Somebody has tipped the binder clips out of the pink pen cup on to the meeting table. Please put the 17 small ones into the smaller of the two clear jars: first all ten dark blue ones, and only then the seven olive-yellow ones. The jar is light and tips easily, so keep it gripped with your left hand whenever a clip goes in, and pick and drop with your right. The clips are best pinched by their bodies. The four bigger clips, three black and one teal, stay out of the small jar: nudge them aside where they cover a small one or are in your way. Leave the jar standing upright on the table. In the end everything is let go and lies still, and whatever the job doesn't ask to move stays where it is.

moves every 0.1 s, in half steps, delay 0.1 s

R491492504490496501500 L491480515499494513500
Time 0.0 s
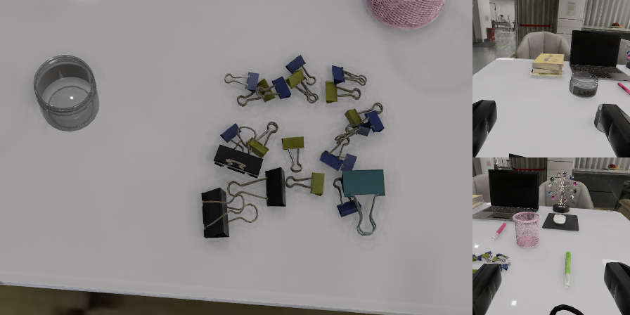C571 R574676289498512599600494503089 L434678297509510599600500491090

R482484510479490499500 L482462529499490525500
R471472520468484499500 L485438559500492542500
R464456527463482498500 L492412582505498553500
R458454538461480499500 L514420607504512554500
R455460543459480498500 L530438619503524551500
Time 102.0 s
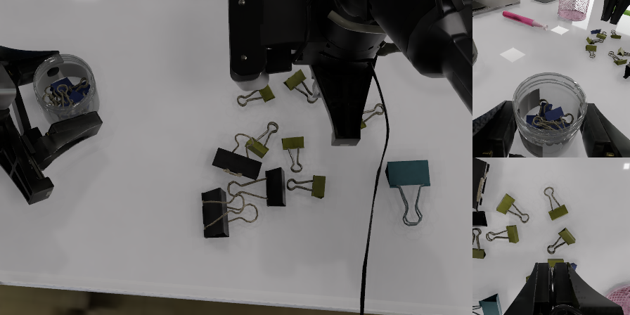C571 R528710335496600505495495600000 L478715336578544544550499413050

R513514487493498493500
R509508489495498497500
R506504494
R502502497
hold
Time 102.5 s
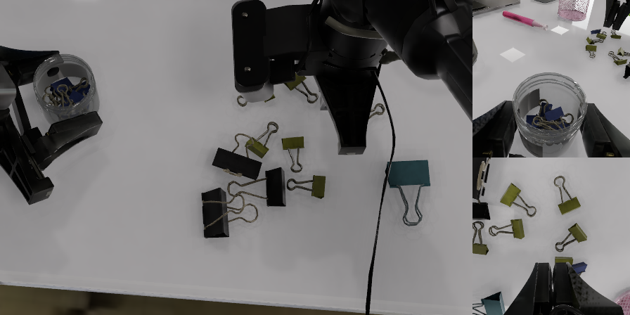C571 R530713334499600501494499600000 L478715336578544544550499413050

hold
hold
R503518499
R506536501498502499500
R502544504
R499542506
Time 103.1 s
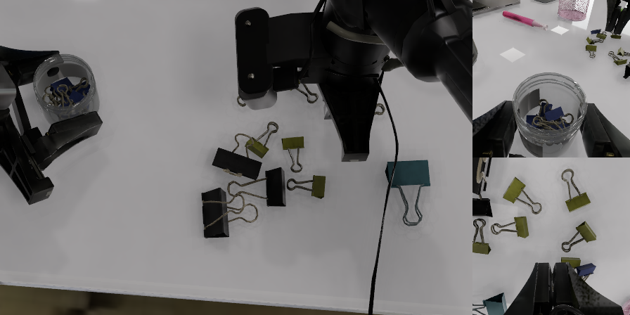C571 R531716332500600498494502600000 L478715336578544544550499413050

R497522508
R499510506
R492510490
R484510476
R478510463
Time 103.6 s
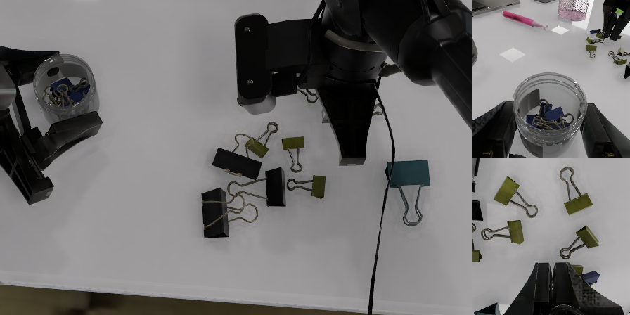C571 R531718333499600500495500600000 L478715336578544544550499413049

R475510454
R478510463
R484508476
R493486493
R499466502500498500500
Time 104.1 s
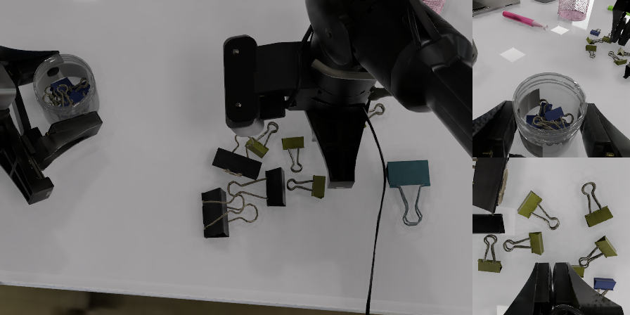C571 R529718328499600501495499600000 L478715336578544544550499413049

R510462537500492500500
R519460575502486501500
R522472582503486502527
R523488566500490500527
R509496534499494502516
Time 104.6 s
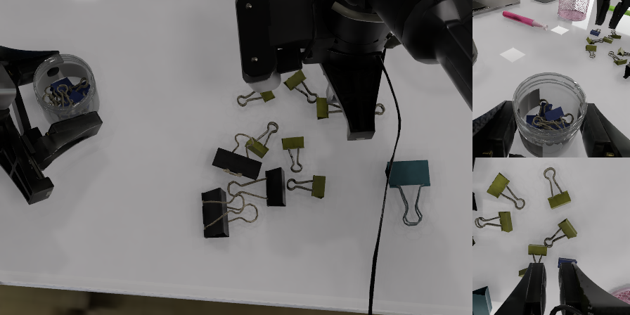C571 R532713337500600501490499599010 L478715336578544544550499413049

R500494514
R496492507
R494490506
R494490506
R495490504
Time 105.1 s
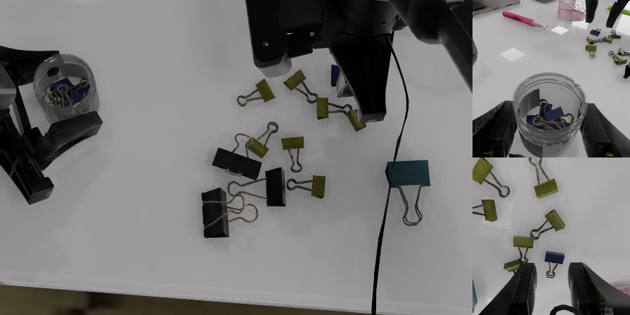C571 R534714340500600499487501599026 L478715336578544544550499413049

R496492502
R496494502
R496494502
R497496501
hold
hold
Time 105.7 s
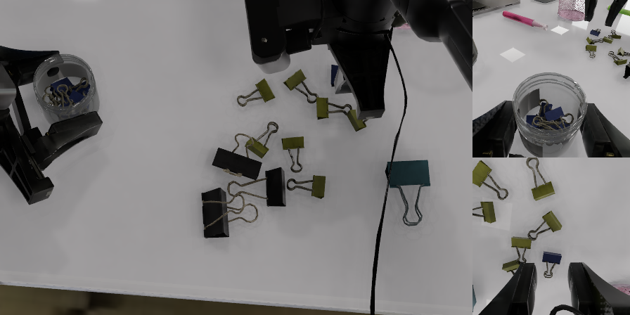C571 R533713341500600500487500599026 L478715336578544544550499413049

R501504503500486500500
R502508504501474498500
R502520504501476498500
R502530504500486500500
R502536504
R502540501
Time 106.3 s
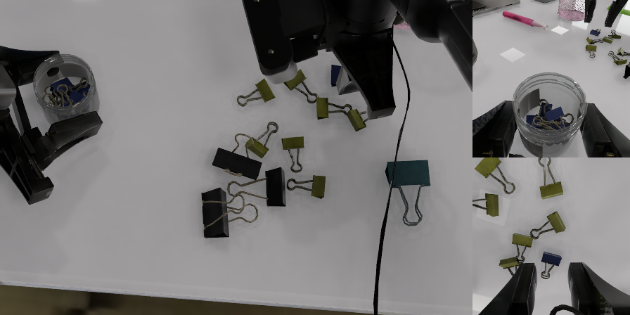C571 R533714341499600500475500597026 L478715336578544544550499413049

R502532501
R500524500
R500516500
R501514498
R501514498
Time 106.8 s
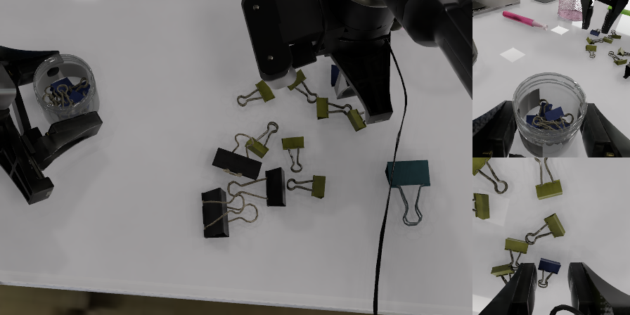C571 R533717341499600500475500597026 L478715336578544544550499413049

R501514498
R500510500500500500495
R500506500500500500495
R500502500500500500490
R500502500500500500490
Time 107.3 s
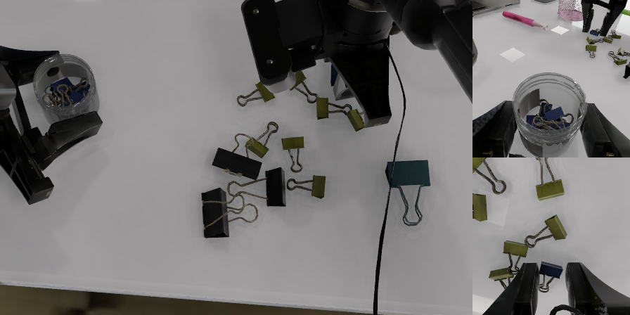C571 R533719341499600500475500597020 L478715336578544544550499413049

R500500500500500500491
R500500500500500500495
R500500500500500500495
R500474500504500500495
R500448500506500501505
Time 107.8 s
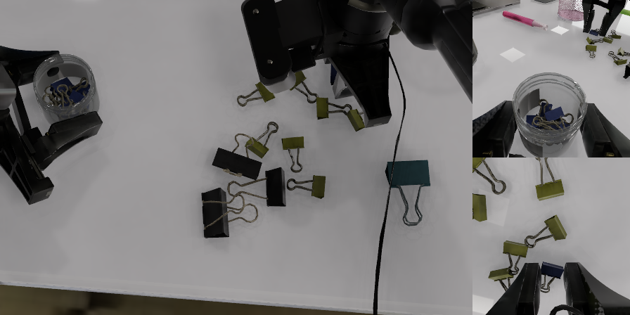C571 R533719341499600500475500597018 L478715336578544544550499413049

R491422499511500505500
R485400498516500505500
R473402498516500505500
R464412497513500506500
R470442495508500503500
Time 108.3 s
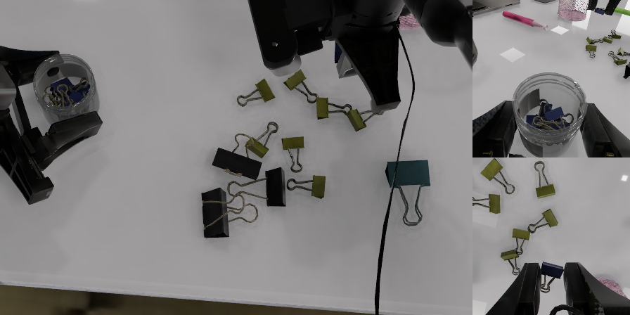C571 R532706341497600507475493597018 L478715336578544544550499413049

R482464498
R491478499
R494480501
R494482501
R494482501
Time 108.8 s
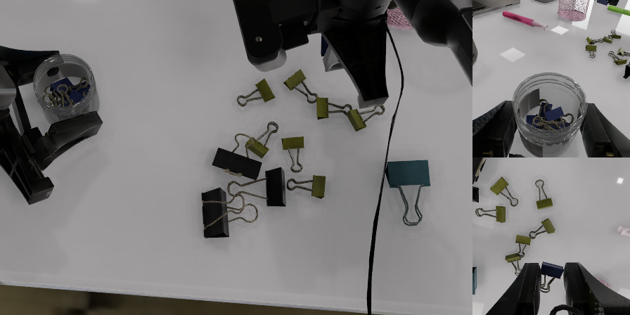C571 R529703341496600508475491596018 L478715336578544544550499413049

R496484502
R496488502
R497494501
hold
hold
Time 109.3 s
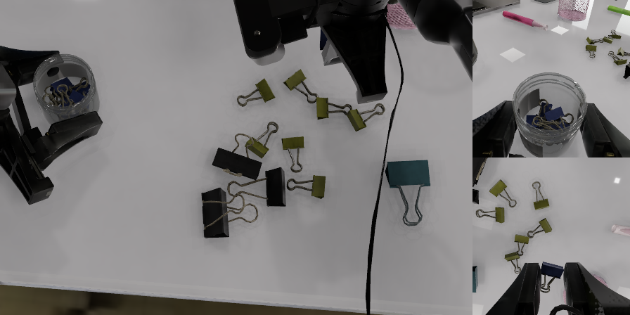C571 R528700341495599509476490597018 L478715336578544544550499413049

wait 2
R458496495502502508500
R415492490506504518500
R364486484508508533500
R333484481510510548500
R318482482510512556500
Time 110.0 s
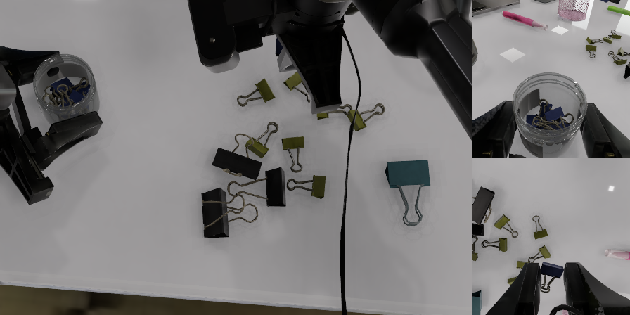C571 R519699339491599511477487597018 L478715336578544544550499413049

R315480484511512558500
R329490484508512547500
R343502488505510538500
R369514495503508525500
R390518500503508518500
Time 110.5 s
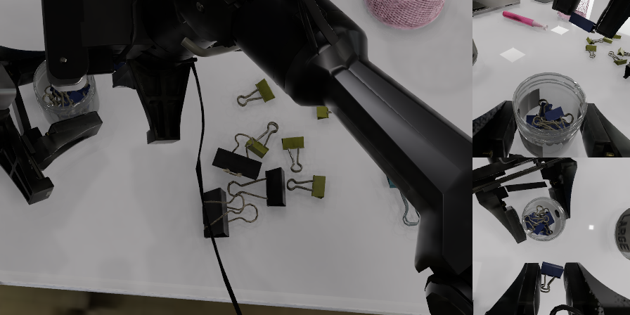C571 R485696334463591518488476596018 L478715336578544544550499413049

R427508504503506514500
R459500510504506512500
R479492515505504510500
R486488519505504510500
R487488518506504509514
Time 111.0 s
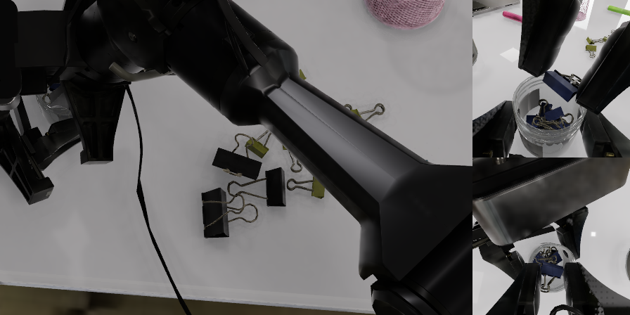C571 R472700331460590517490477597018 L478715336578544544550499413049

R487488518506504509514
R491490515505504508509
R494494510501502506500
R497496505
hold
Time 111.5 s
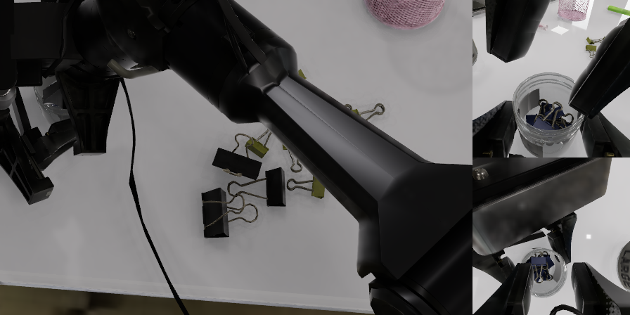C571 R471699333457588520492475596031 L478715336578544544550499413049

hold
hold
hold
hold
R535494489498502496500
R569488477495504492500
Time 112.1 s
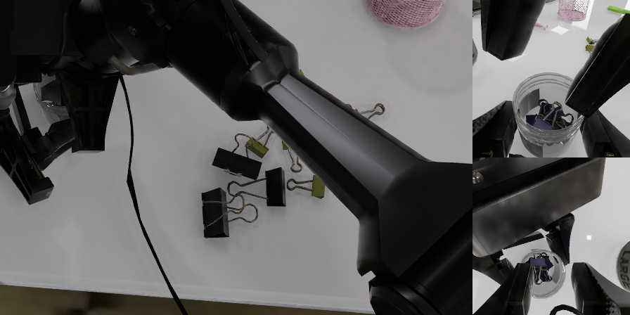C571 R471699333457588519492475597031 L478715336578544544550499413049

R613492462491508485500
R637494453487510480500
R652514448481514470500
R661532444476516459500
R664544439472518450500
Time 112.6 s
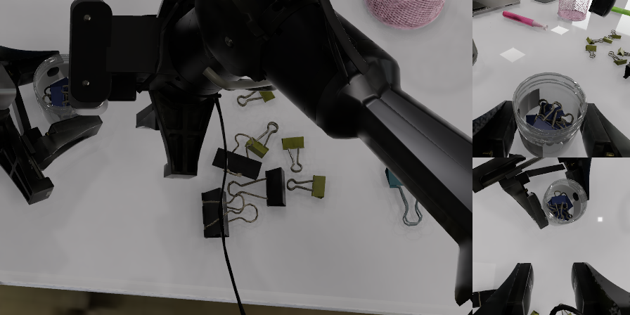C571 R494697326467593515498484599031 L478715336578544544550499413049

R669550435470520446500
R654552440475518454500
R642556445478514460500
R601562459483508471500
R567568468487502480500
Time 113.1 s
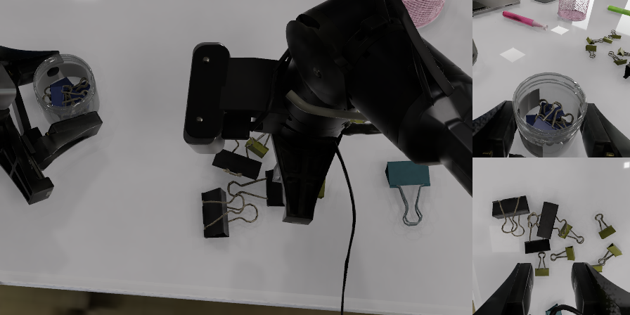C571 R521705318492600505508496600031 L478715336578544544550499413049

R539554479492498486500
R527538484493498489500
R522528483491496488500
R523524481490496486500
R523524481490498486500
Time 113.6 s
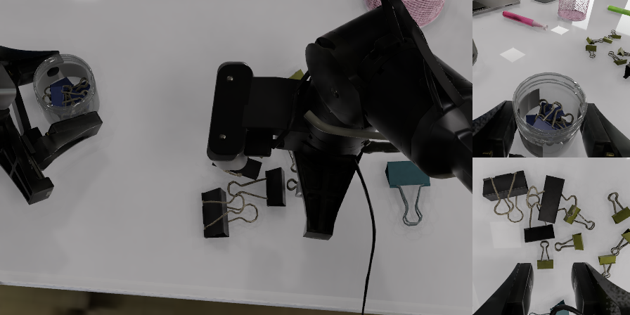C571 R525709317494600505510496599031 L478715336578544544550499413049

R523524481490498486500
R520522482490498489500
R514516485491498492500
R509510489494498494500
R506504494
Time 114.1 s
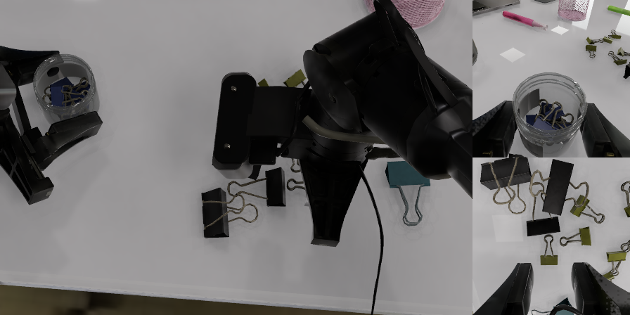C571 R527712315499600502509498600031 L478715336578544544550499413049

hold
hold
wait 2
R500520500
R500538500499500502500
R499544502
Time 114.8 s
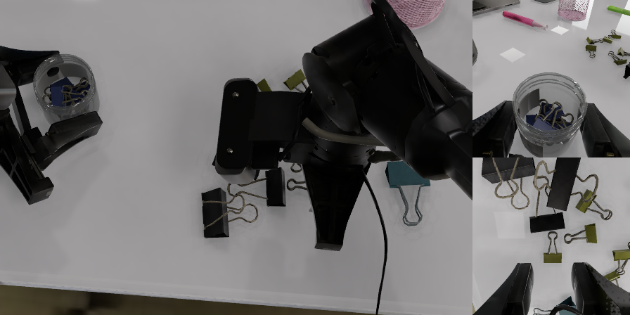C571 R528714314500600500508500600031 L478715336578544544550499413049

R497536505
R497520508
R497510508
R497504508
R496502507
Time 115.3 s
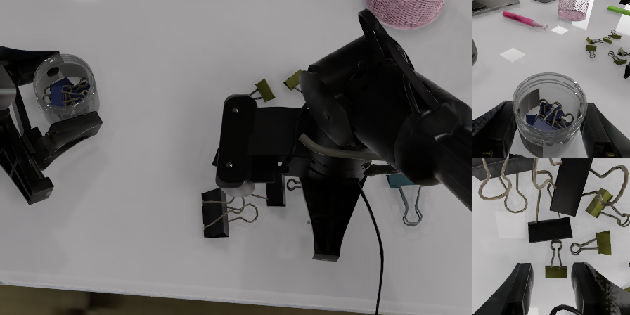C571 R529719314500600500508500600031 L478715336578544544550499413049

R497502505
R497502505
R497500505502502504495
R497500505501502503495
R500502504502502501490
R500500504502500501490
R500500504502500501490
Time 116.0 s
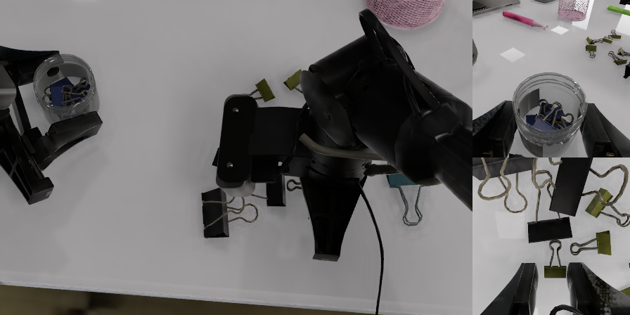C571 R529719314500600500508500600024 L478715336578544544550499413049

R498502503502500501490
R499502502502500501491
R499502502500500500495
R499500502500500500495
R499474502500500500495
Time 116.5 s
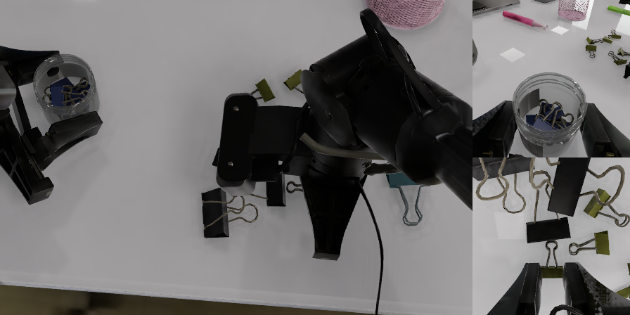C571 R529719314500600500508500600017 L478715336578544544550499413049

R499448502500500500505
R493422503
R486398503
R475400503
R468408502
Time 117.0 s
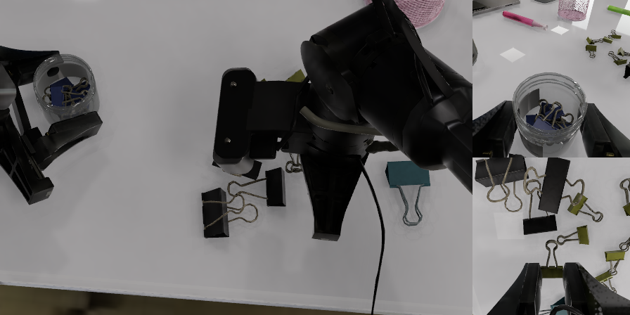C571 R527710317500600501509499600017 L478715336578544544550499413049

R477438495
R487462490
R494478487
R495480490
R495480490
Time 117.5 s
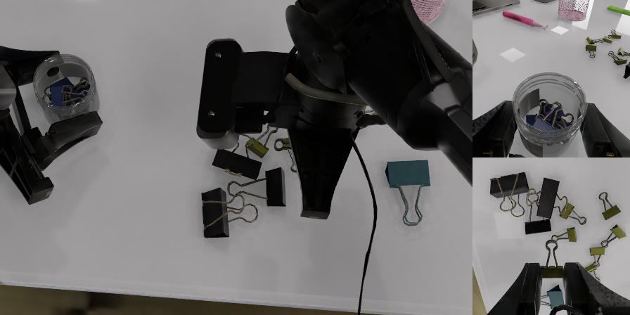C571 R525703318500600501509499600017 L478715336578544544550499413049

R495480490
R495484492
R496488495
R498492499
hold
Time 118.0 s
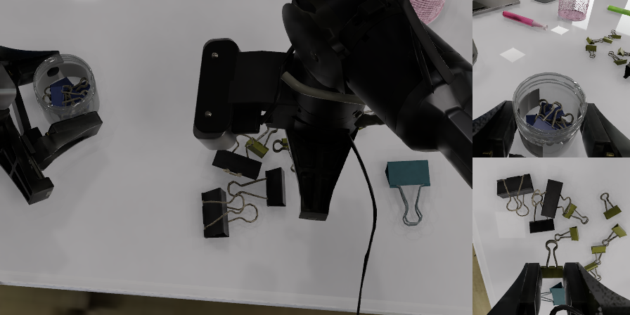C571 R524701317500600500509499600017 L478715336578544544550499413049

hold
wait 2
R464494513505492510500
R428488526510484518500
R385484542521470534500
R360488552528458546500
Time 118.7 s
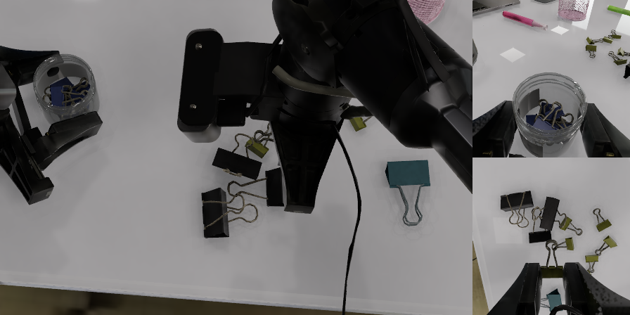C571 R518698319494600504504497600017 L478715336578544544550499413049

R347488561537452551500
R342484565543452552500
R353490559536466541500
R364496557527478528500
R388504548517492518500
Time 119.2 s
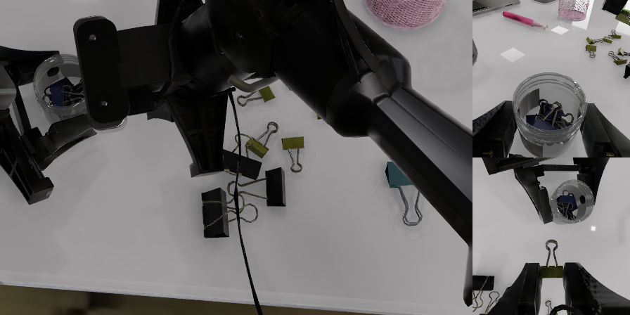C571 R489696327463592516478475594017 L478715336578544544550499413049

R408508542512496515500
R441500531509500512500
R466492524508502510500
R481482519508504510500
R486478515508504510500
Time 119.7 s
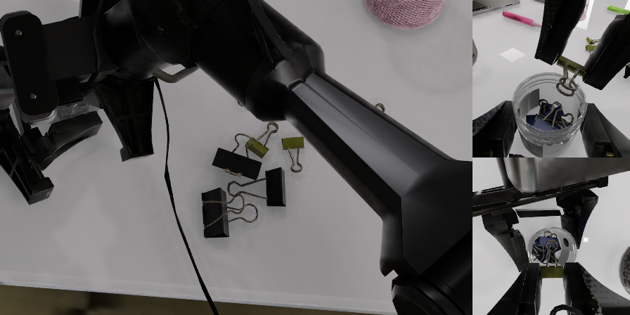C571 R477701331459590516474472592017 L478715336578544544550499413049

R486478515506504509514
R488480516506504509514
R489482514506504509509
R492488509506502506500
R495492504
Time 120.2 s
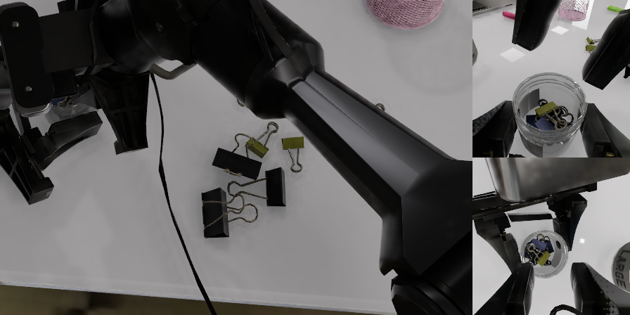C571 R475699333457589519476469592030 L478715336578544544550499413049

R499494502
hold
hold
hold
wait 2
R531494503499500497500
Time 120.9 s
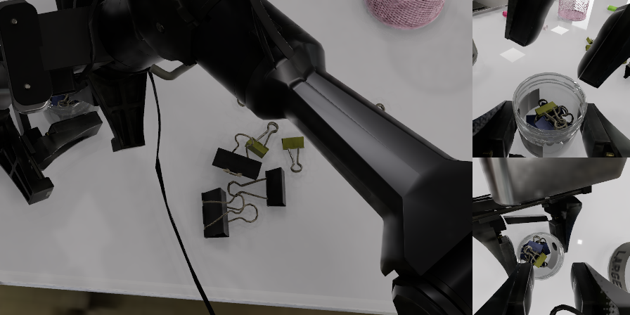C571 R475698333456588520477468592030 L478715336578544544550499413049

R562490506498498492500
R607498510495496481500
R640510514493494470500
R655536511486490451495
R661556510482486435495
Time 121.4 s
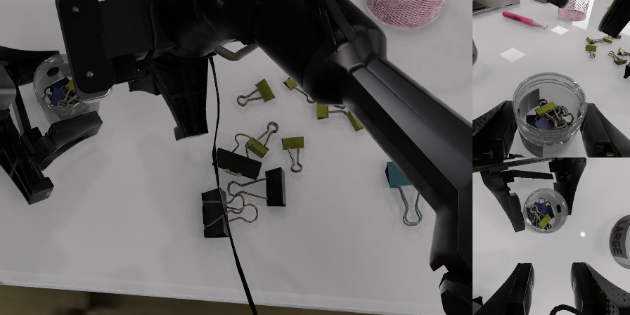C571 R487696334461590518475470592030 L478715336578544544550499413049

R643566504481486436500
R627572503480488445500
R587576500479492461500
R558576498477494472500
R536558494482496480500
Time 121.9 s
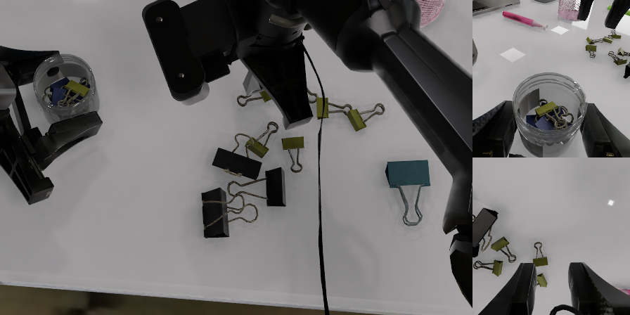C571 R512707337490599508462489592026 L478715336578544544550499413049

R529538492487496483500
R527522491490496486500
R525518490491496488500
R525518490491496488500
R525518490491498488500
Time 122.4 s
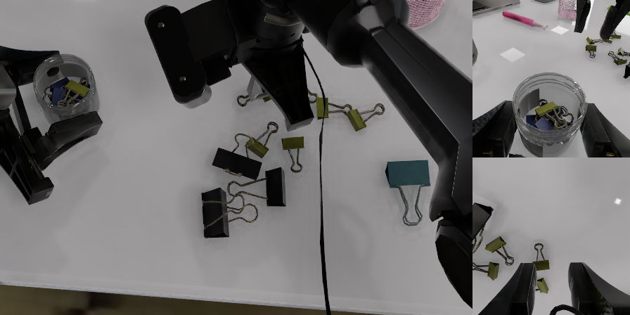C571 R513711337493600506461492592026 L478715336578544544550499413049

R522516490492498490500
R515512495495498492500
R508506498
R504502498
hold
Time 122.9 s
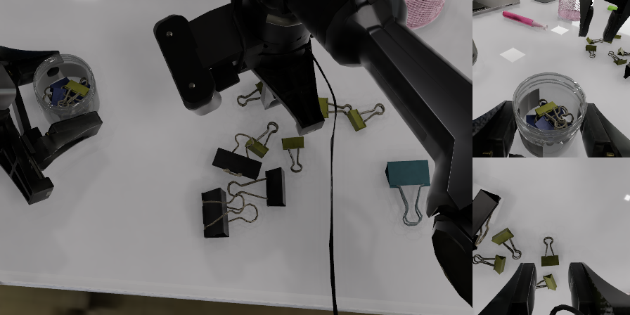C571 R516713336497600502460497591026 L478715336578544544550499413049

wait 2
R503518502497500498500
R507536504495498497500
R507540504495498497500
R505534503
R501520506
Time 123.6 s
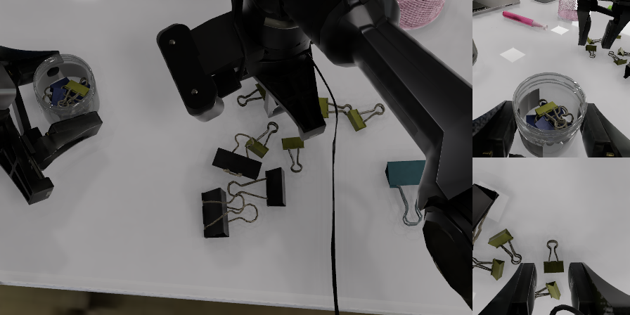C571 R517718336500600499459501591026 L478715336578544544550499413049

R500512504
R501508503
R502506501
R502506501
R502506501
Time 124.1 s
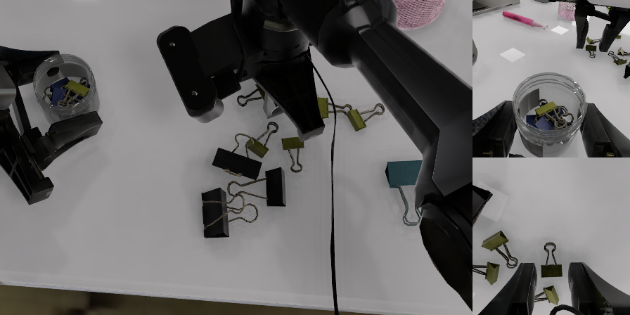C571 R517719336499600499459500591026 L478715336578544544550499413049

R502504501500500500495
R500504500500500500495
R500502500500500500490
R500500500500500500490
R500500500500500500491
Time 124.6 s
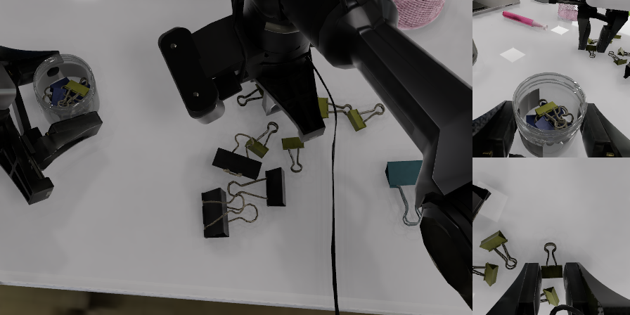C571 R517719336499600500459500591017 L478715336578544544550499413049

R500500500500500500491
R500500500500500500495
R500500500500500500495
R500476500503500502495
R499448502509500505505
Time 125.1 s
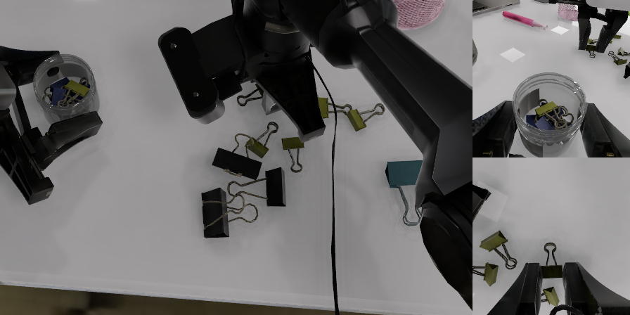C571 R517719336499600500459500591017 L478715336578544544550499413049

R490422501514500508500
R483398501519500512500
R473402498519500512500
R465414492514500508500
R469444493509500505500
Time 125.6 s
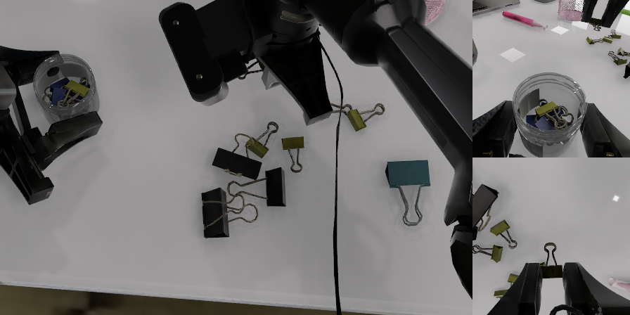C571 R515706338494599509459490591017 L478715336578544544550499413049

R479464496504500505500
R489476498
R493480500
R492480502
R493480500
R493482500
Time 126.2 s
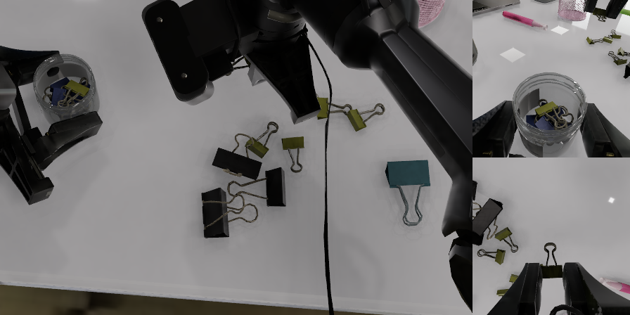C571 R513702337493599510458488590017 L478715336578544544550499413049

R493488500
R496494500
hold
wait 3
R461494495502510515500
R425488491504518528500
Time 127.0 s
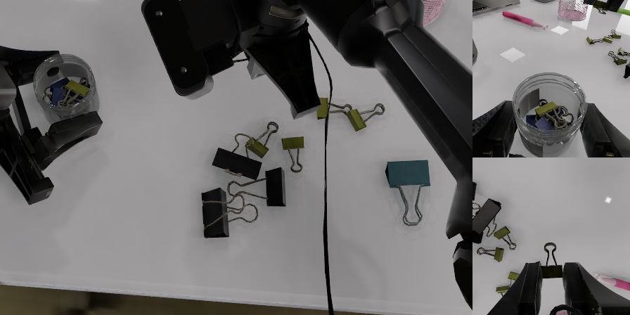C571 R512700337492599511459486590017 L478715336578544544550499413049

R384480487504532554500
R354478485504542573500
R355486488502536565500
R363494493502526546500
R387506496500516526500
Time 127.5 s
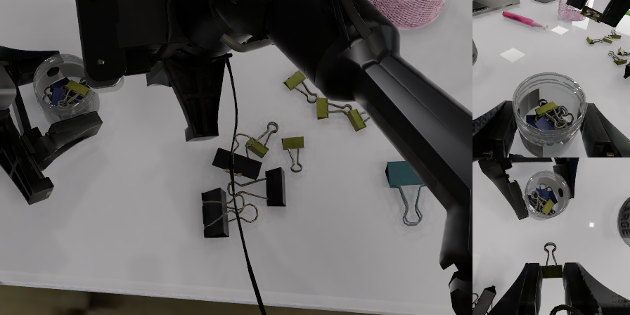C571 R492697334465592517483476596017 L478715336578544544550499413049

R408518500499510516500
R440514505501508510500
R466506509505504508500
R482498515505504508500
R489496517507504507500
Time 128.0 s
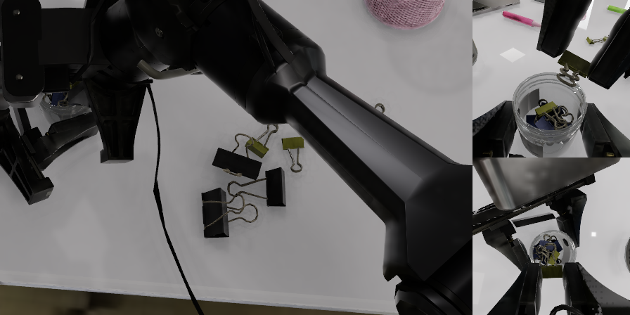C571 R476699331459589517491478597017 L478715336578544544550499413049

R489496517506504506514
R489496517506502506514
R493498512504502505509
R495498509
R497498505
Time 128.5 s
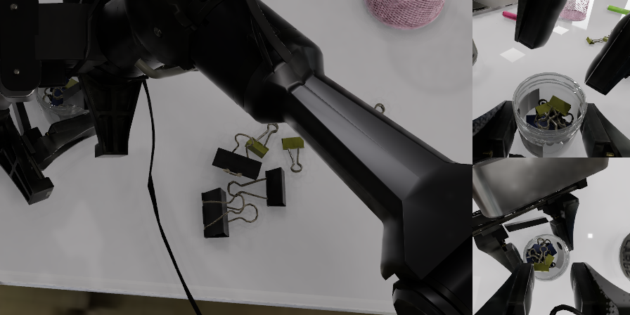C571 R475698333457588519492475597030 L478715336578544544550499413049

hold
hold
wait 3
R535494505496508500500
R566488510490514496500
R605494516481530493500
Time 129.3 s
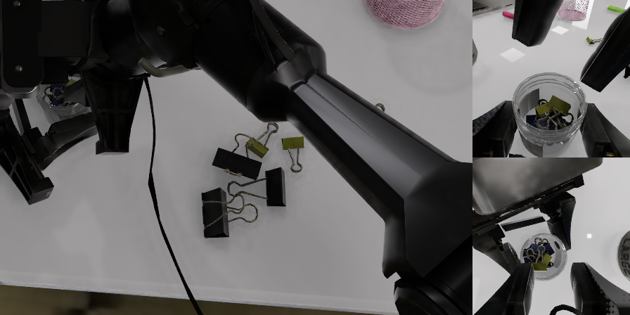C571 R477699334457588520494476597030 L478715336578544544550499413049

R628494513474542489500
R631508508463562484500
R627522503457576478500
R626532502457588474500
R627534503460594470500
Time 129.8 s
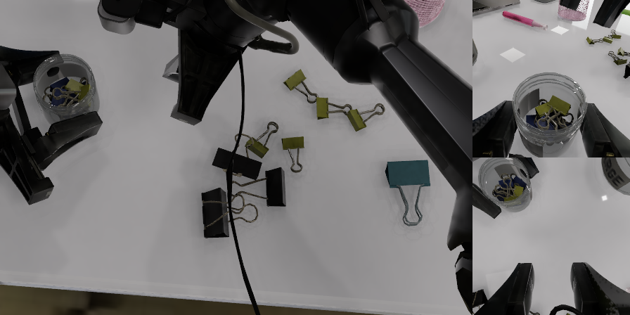C571 R500699340471594516531494595030 L478715336578544544550499413049

R621544506465584469500
R617552504470574469500
R585560499476544471500
R556564493480522476500
R533546488485506482500
